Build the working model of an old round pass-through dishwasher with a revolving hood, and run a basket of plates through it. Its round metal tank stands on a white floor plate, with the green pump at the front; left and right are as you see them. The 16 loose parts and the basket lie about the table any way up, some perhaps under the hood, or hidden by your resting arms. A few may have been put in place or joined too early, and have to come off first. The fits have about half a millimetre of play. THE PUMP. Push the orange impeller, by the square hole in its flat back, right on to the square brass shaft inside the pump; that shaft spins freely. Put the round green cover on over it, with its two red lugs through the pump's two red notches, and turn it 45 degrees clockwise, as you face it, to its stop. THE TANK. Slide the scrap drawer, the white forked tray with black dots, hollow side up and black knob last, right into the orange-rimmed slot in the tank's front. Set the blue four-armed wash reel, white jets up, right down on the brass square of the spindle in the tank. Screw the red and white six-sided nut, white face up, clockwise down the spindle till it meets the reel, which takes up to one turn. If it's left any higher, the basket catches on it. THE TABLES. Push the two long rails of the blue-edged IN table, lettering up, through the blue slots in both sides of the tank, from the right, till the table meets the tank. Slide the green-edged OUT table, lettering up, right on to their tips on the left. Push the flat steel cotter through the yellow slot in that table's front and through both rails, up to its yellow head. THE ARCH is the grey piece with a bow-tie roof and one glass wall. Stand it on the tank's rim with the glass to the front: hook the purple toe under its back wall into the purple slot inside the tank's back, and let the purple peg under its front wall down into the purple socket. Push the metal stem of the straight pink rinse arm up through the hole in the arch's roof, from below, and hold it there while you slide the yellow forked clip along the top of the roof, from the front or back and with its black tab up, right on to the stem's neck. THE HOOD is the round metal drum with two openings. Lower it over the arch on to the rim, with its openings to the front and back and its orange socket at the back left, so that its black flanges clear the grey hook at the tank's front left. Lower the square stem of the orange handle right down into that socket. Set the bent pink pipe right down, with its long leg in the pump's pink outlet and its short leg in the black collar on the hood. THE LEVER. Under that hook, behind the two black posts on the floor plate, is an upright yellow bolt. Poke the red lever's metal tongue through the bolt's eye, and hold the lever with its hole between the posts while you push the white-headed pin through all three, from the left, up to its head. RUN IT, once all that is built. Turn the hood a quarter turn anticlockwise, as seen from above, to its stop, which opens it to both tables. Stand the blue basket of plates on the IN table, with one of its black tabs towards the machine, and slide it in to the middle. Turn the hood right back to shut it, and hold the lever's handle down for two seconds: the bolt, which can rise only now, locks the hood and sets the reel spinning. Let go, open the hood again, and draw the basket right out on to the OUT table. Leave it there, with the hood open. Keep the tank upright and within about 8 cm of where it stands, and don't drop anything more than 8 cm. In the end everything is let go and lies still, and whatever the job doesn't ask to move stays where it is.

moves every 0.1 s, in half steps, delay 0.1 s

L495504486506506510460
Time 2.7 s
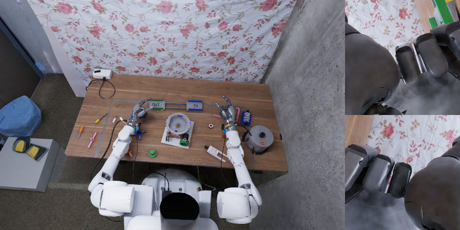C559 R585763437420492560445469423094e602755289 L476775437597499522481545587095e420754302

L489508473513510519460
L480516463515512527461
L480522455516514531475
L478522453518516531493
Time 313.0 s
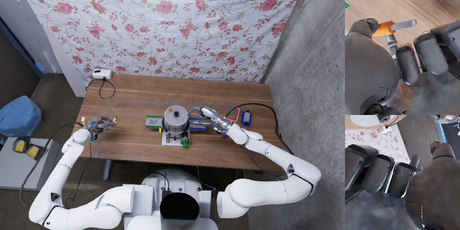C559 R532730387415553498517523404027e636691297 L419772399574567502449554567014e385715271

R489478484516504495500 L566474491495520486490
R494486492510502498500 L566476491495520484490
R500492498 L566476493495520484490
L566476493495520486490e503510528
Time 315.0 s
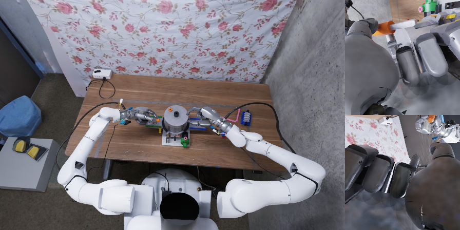C559 R530726385416555505516532407027e636685297 L487745390575516435538570561014e397728308

L572472493495522484490
Re497482512 L572472493495520484490
Re497478514 L570474493495520484490
L564476491495520484490
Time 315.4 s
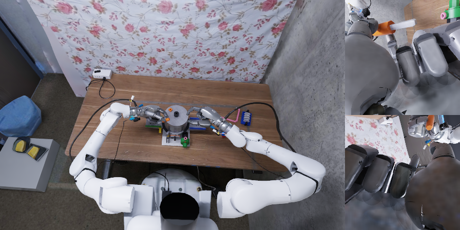C559 R530726385416555505516532407027e636683298 L501740389565506425553567552014e405732318

L556480493495516486490
L546484496496512490490
L528490497498508494490
Re496486510 L522492495498508496490
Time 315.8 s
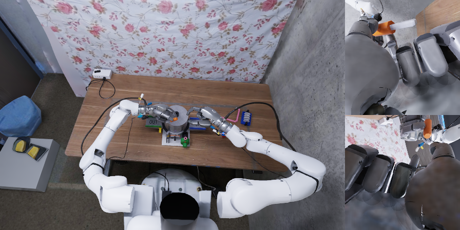C559 R531727385417555505516532406027e635682299 L511736388558499418564563544014e413735325

Re496486510 L522492497498506496490
L522492495498506494490
L518494495500506496490
L516496497500506496490e507492514
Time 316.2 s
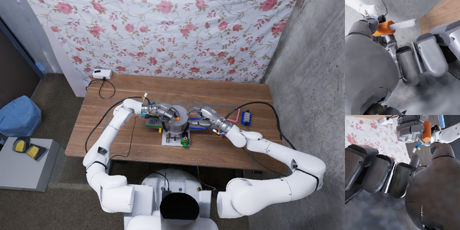C559 R531727385417555505516532406027e635680300 L514735387554497416567562541014e416735328

L516494497498506496490e507490514
L516498497
L516494497498504496490
L510496498
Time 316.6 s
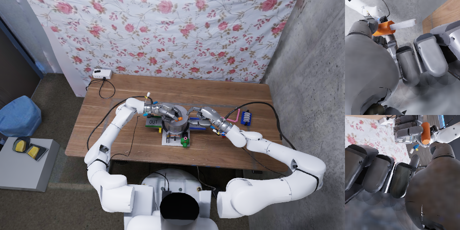C559 R531727385417555505516532406027e635680300 L517734387552495415569561539014e417734330

L504498498
hold
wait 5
R482510505498498500500
R466520510
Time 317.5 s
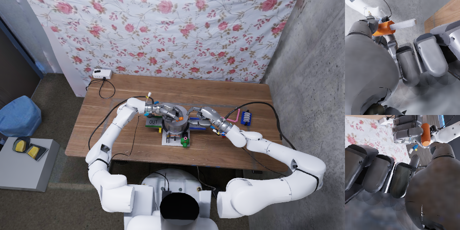C559 R530727385416555505516532406027e635680301 L518734387551494414571560537014e418734331

R476520503
R480518501498498500500
R476518505
R476518503500496498500
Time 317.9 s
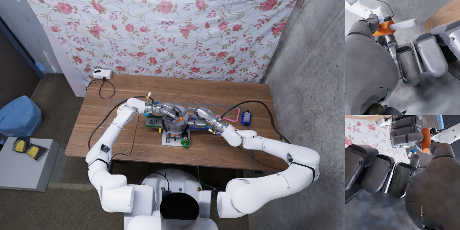C559 R525730387416554503517531406027e632679308 L518734387551494414571560537014e418734331

R482516501
R486512503
R486512501
R492508500
